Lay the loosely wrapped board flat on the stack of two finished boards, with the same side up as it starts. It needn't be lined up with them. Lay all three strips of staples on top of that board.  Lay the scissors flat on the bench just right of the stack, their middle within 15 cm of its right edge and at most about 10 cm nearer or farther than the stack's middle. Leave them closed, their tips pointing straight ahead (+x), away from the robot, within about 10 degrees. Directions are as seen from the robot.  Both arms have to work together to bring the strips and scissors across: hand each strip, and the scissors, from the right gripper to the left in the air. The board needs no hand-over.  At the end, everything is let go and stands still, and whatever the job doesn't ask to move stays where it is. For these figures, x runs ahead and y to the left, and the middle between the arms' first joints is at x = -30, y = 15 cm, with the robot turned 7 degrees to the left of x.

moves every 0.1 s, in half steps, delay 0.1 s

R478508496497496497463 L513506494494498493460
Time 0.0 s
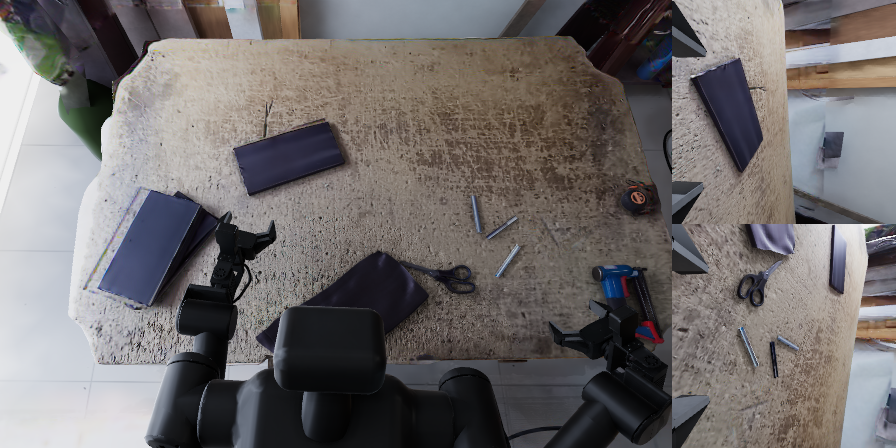C568 R631766305466559573590499543107e585749210 L444768367521527594598499479107e425764232

R456518492494492493463 L527512491487496489460
R414536484487484489472 L554520482478494479460e524506509
R384548479483478487491e465480440 L574526475469492469472e539508515
R366552476482474487500e468470434 L589532468462492464484
R361556470479472483500 L598530469462490460493
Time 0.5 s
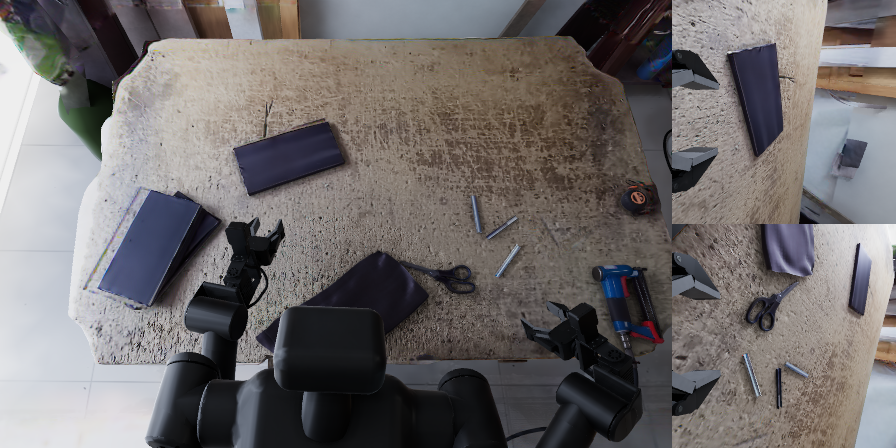C568 R609775302463570561583495556071e580746202 L458776361522546586596474489053e430765235

R361556472480472484500 L600532470462490460500
R358556473480474486500 L591542469459490463500
R358554473480474486500e514458465 L594542468457490462500e498504523
R356552473482472487500e535460481 L598542467457490460500e501502520
R356552468480470486500 L596546466457490462500
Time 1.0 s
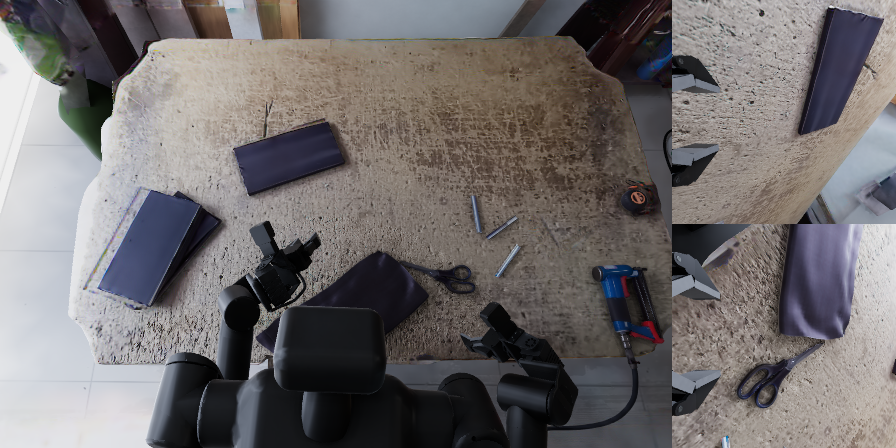C568 R576789296465585539567494574071e580740195 L483785352535565568579441515051e435767240

R354552472480470486500 L597546465457490462500
R356548474482470487500 L594540468462490464500e503502514
R359546478483472487500 L586538467464492467500e499502515
R388532485488476491500 L561530474474496477500
R417520492491482496500 L540520485483498487500
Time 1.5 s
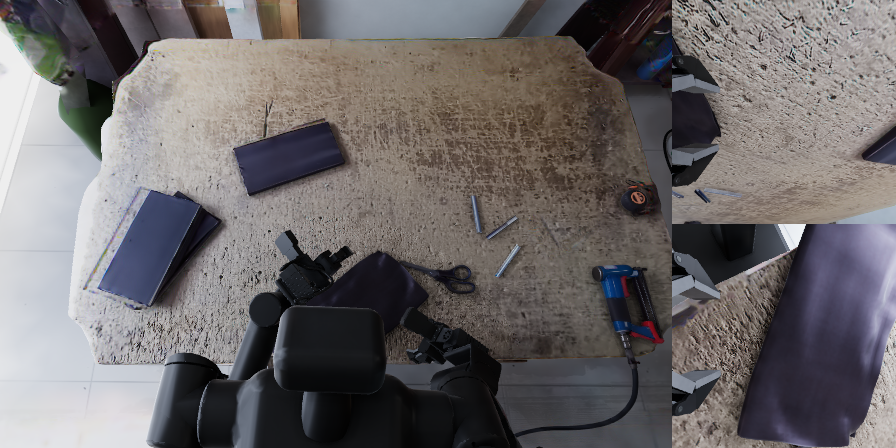C568 R544801289471594518549499587071e591742206 L504795344551571548557430543051e437767243

R460510498496492499500e488528532 L522506493490498492500e496500509
R484502502e484512502 L507500498e491500507
hold
hold
hold
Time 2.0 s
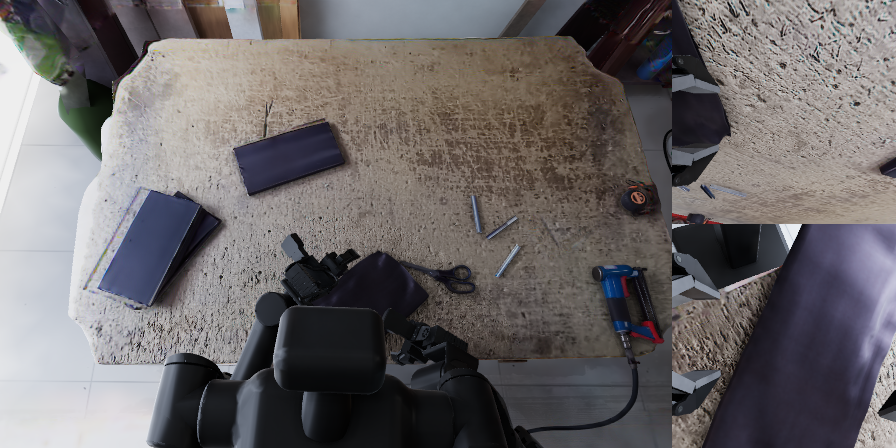C568 R539802289471595515546500589071e590747212 L507796343554571546554430547051e436767244

R499518504 L508516497
R495536507501502498500 L516532493502504501500
R495544509 L517542489e470500512
R490542509497502501500 L513546488e462500515
R488524515 L515530484
R482508523 L519512477
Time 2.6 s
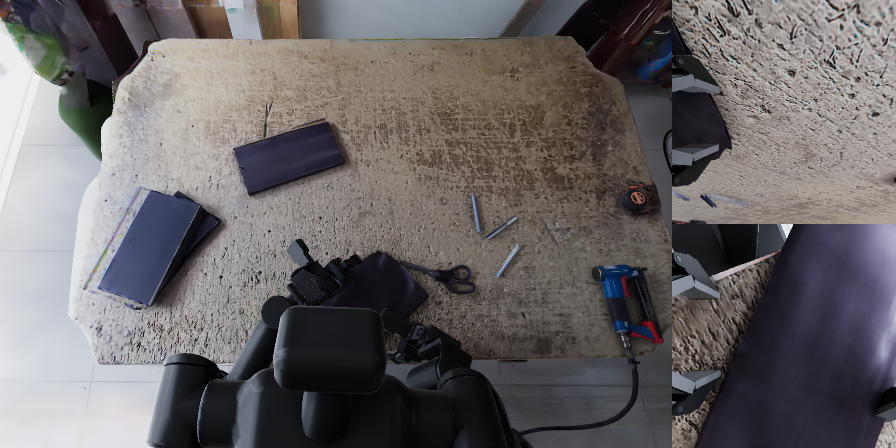C568 R537811291472595514547501588071e586750214 L511805341554571546555429545051e432767245

R480500524 L519502477e481500504
R481498523 L519498477e473498509
R466498521501496498500 L480500486500496500500
R448496523503492499500 L450500485498488499500
R412496528502484501500e450542558 L403502484498476499500
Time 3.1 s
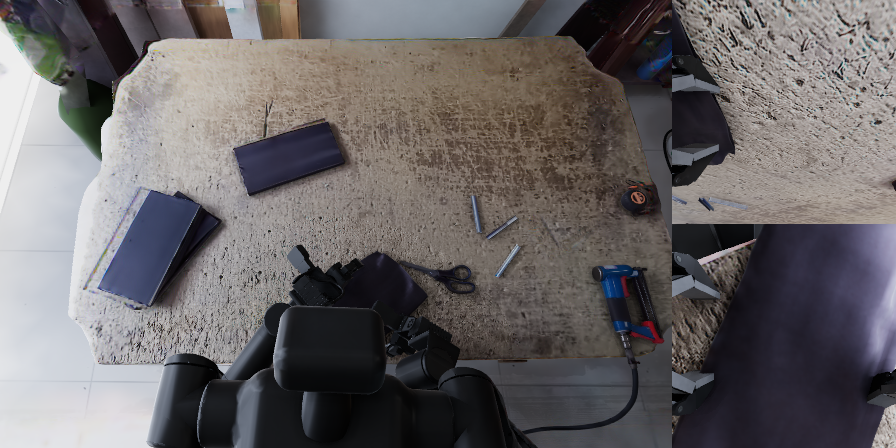C568 R531812296474596514546500589071e581756223 L506804339550571550552430548051e425765242

R391496533500480500500e430548572 L373502479499468497500e427478433
R376494538500480500500 L357506477498464499500e422468429
R376494538501480498500 L356506473497466501500
R372494537501480498500 L358504469496464499500
R371494534501480498500 L359504465496464499500
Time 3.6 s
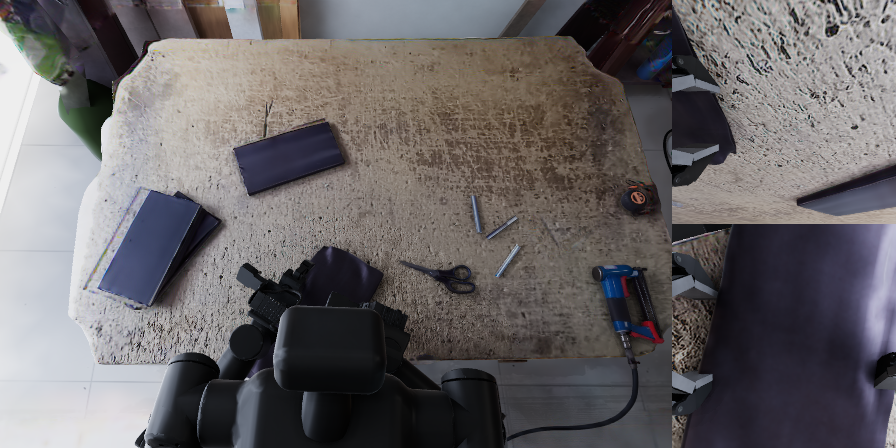C568 R504812303475597508532501595071e567764238 L469804337531570564533429562051e412760228

R370494531501480498500e399510562 L362502462497464497500
R500500500500500500500 L500500500500500500500
R500500500500500500500 L500500500500500500500
R513516501497502490500 L497490497502496494500
R473502504 L474502494500494500500
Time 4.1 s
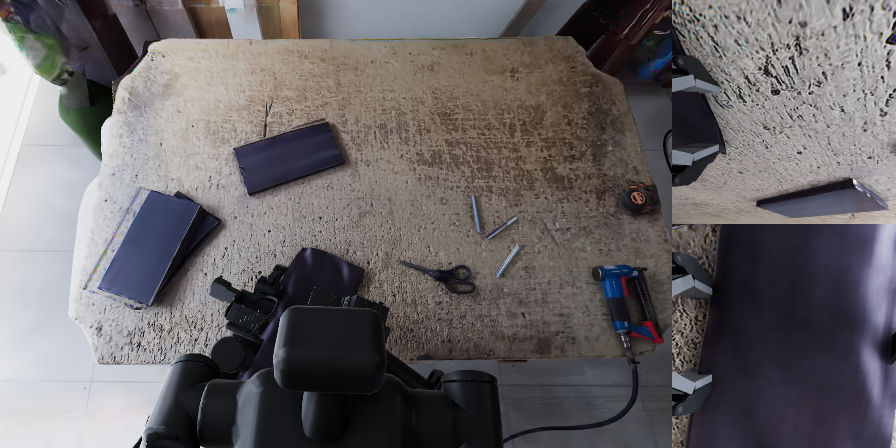C568 R497812305477597507529500596072e560766244 L456803334524570567523429566051e409756219

hold
hold
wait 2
R500492500501500503500
R500482500502498505500
R472486506503494503500 L491500484499498502500
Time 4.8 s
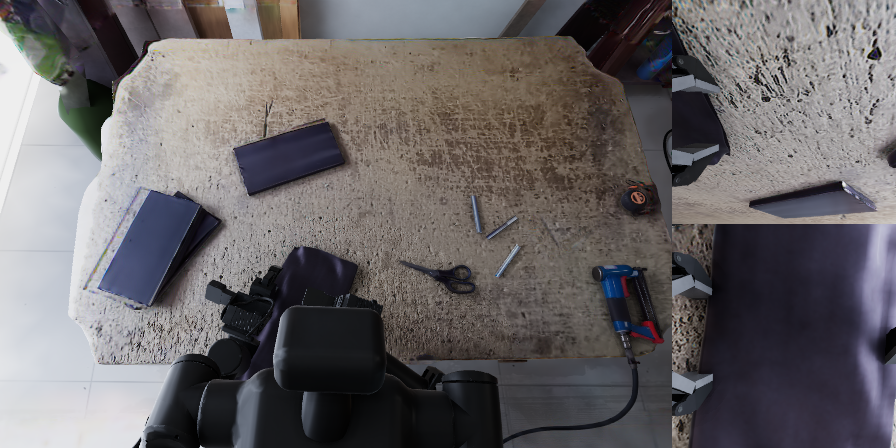C568 R497811306475597507528500596071e556766246 L456803334524570567523428566051e408754217

R443496510500492500500 L484500468497498503500
R417498511500488500500 L446500467497488501500
R406496511500484500500 L420500469499480497500
R409492508500484500500 L423500471497480497500
R419490510500486500500 L436500471496482499500
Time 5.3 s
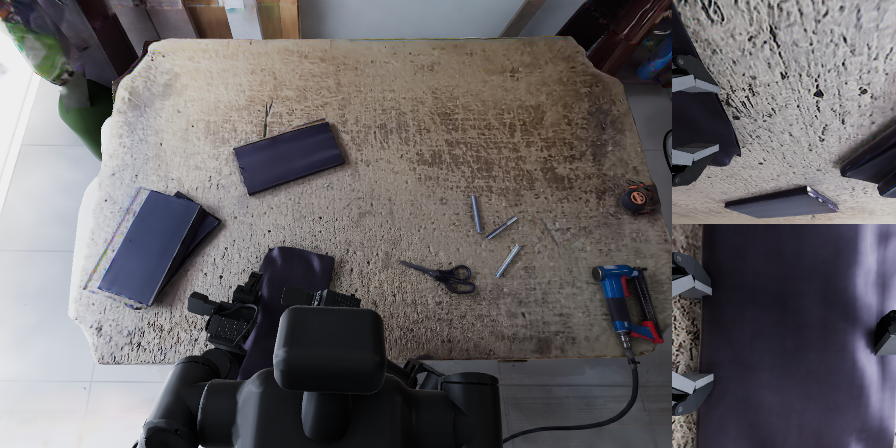C568 R481812308477597504520500598071e547766251 L438803329513570570515429569051e405749211

R450490508502492501500 L473502481499492497500
R478490507 L505504487
R490490505 L521504491497504497500
R490492505 L520504493497504497500
R490492503 L520504493498504495500
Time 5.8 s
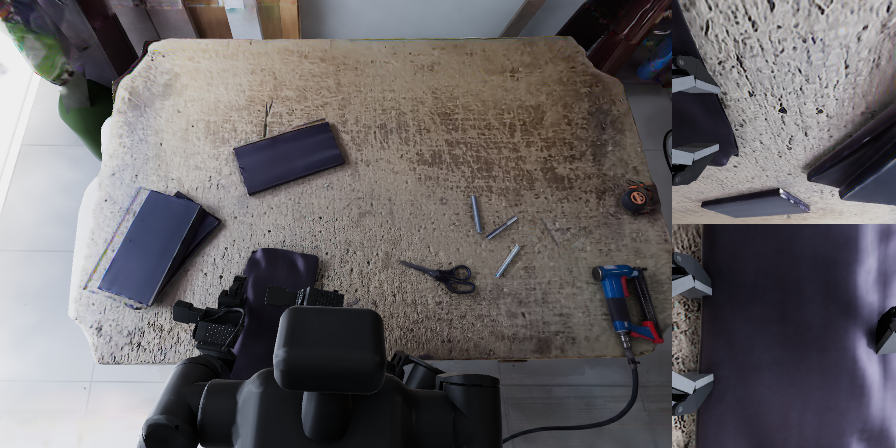C568 R476811308477597503517500599071e542765255 L432802327509570571512429569050e404746207

R492492503 L520504493498504495500
R492492503 L522504493
R490492503 L522504493
R511484500502500505469 L503496493
R531478497503500510469 L485488490
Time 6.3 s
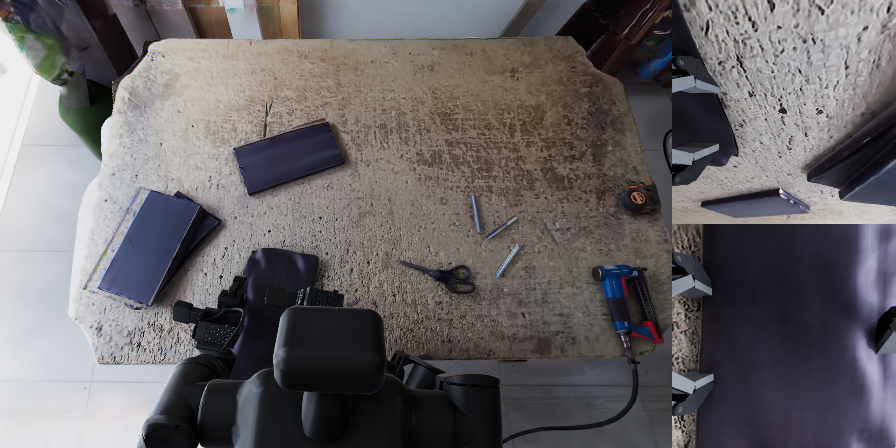C568 R476810309476597504517500599062e546765253 L433802327511571570511429570050e404744206

R549450495504500527479 L481460476
R562426496508502541495 L481438465
R588438521507516533500e601494455 L506452427504500500500
R606462541503528520500e581490469 L520474398511498500500
R620482566502536507500 L535504365510498497500
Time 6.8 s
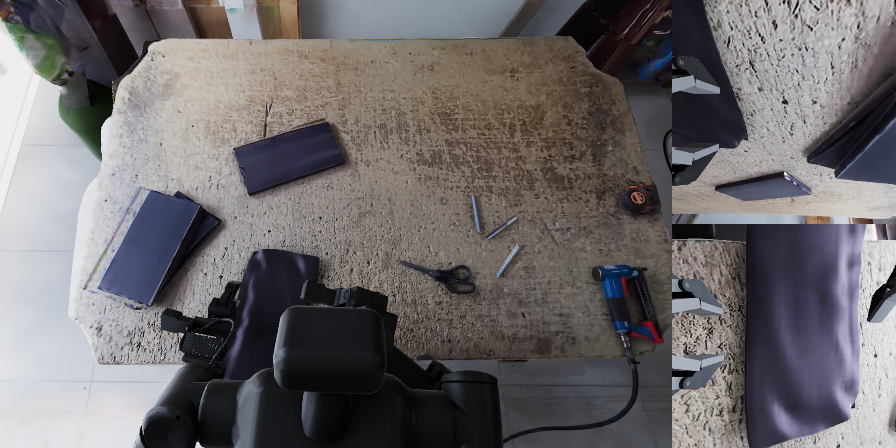C568 R493797312452587511525501597041e563765246 L432790315512566575512424564050e403731195

R627496572499540497500 L542518351510498495500
R627502577498542495500 L545526344508498495500
R625502576497540497500 L543526343508498495500
R628502579497540497500 L542524345508498495500
R628500579497542497500 L542524347508498497500e517428483
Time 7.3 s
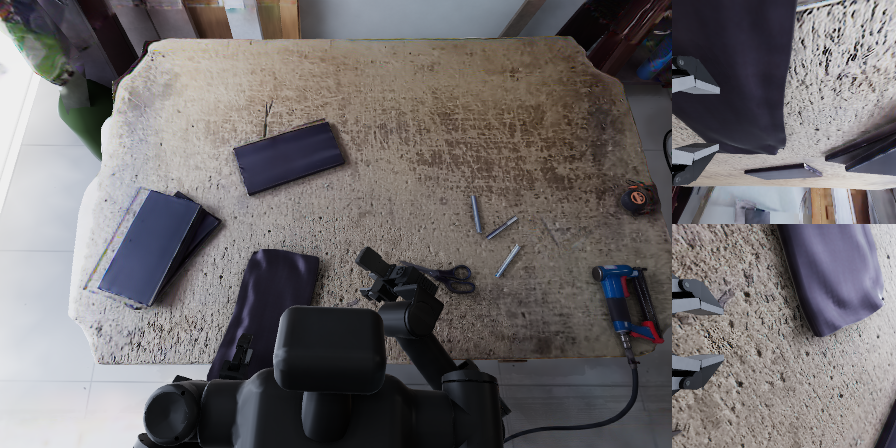C568 R524797330461589525557503582041e571763247 L443792280514551585509414550050e412705178

R628498579497542497500 L541522353510498497500e510454491
R626498580498542495500 L545520361510500495500
R627496581498542495500 L535518393506500496500
R626496580497540497500 L522514427503498499500
R626496580499540497500 L508506467e485510505
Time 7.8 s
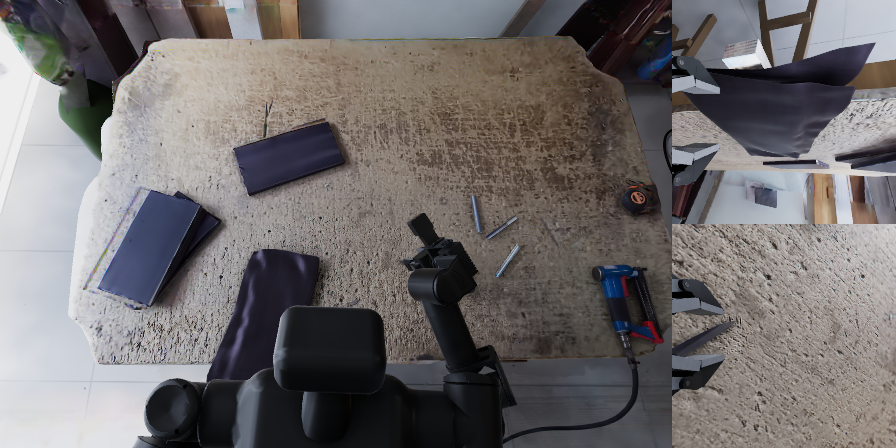C568 R556798349475591533583503555041e573761259 L452795252515542589506409542050e416696176

R626494580499542497500e491484569 L504504489e471514508
R622494579499542497500 L506500500
R619494580499540497500
R617494579499540497500
R614492578498538499500 Le480512507
